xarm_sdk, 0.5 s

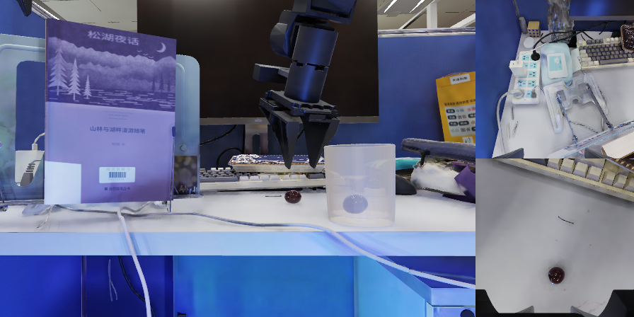R 446 -97 73, 41 18 -89, 41 -91 0, 45. L 330 306 271, 75 1 -67, 1 -100 0, 74. Camera -40 -5 73, 100 2 1, 2 -100 -1
right.set_servo_cartesian([446.5, -96.6, 73.1, 179.8, -26.7, 24.5])
right.set_gripper_position(513)
left.set_servo_cartesian([329.9, 306.2, 270.6, 179.8, -48.2, 0.8])
left.set_gripper_position(847)

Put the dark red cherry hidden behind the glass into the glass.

right.set_servo_cartesian([452.2, -98.1, 74.7, 179.6, -27.3, 24.8])
right.set_gripper_position(508)
left.set_servo_cartesian([329.8, 306.3, 270.3, 179.8, -48.1, 0.8])
